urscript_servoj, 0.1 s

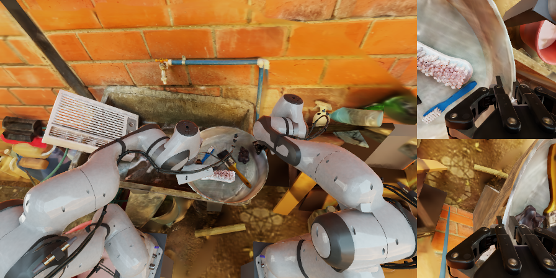R joints 18 -14 -8 -138 7 121 -19, 430 -203 256, -7 13 -99, -41 90 14, 18. L joints -47 -35 12 -154 10 115 -67, 283 128 261, -3 8 -100, -41 91 8, 20. Camera -109 21 1187, 53 2 -85, 7 -100 2
servoj([0.3057, -0.2481, -0.1314, -2.4173, 0.1221, 2.1189, -0.3319]) # right
rq_move(204) # right
servoj([-0.8135, -0.6098, 0.2147, -2.6913, 0.1829, 2.0141, -1.1741]) # left
rq_move(197) # left

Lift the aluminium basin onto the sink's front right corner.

servoj([0.2739, -0.3791, -0.1203, -2.5377, 0.0687, 2.1391, -0.2719]) # right
rq_move(255) # right
servoj([-0.8490, -0.6180, 0.1790, -2.6731, 0.1621, 1.9660, -1.1751]) # left
rq_move(255) # left
